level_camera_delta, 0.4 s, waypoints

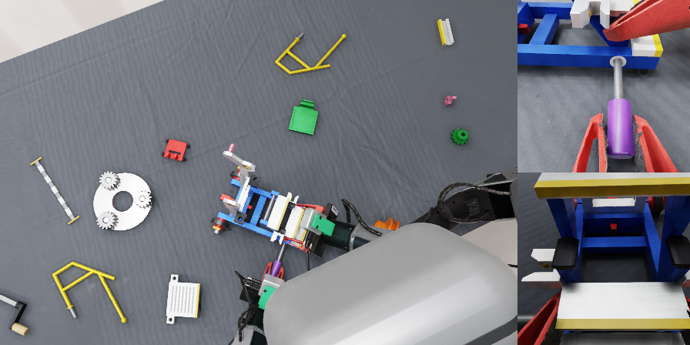R 81 874 94, -81 49 31, 37 1 93, 72. L 36 901 -11, 31 50 81, 94 0 -35, 16. Camera 923, 0 97 23, 100 0 0

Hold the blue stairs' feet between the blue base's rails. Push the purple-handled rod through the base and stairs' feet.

R500500500500500500460 L505499511501500504484
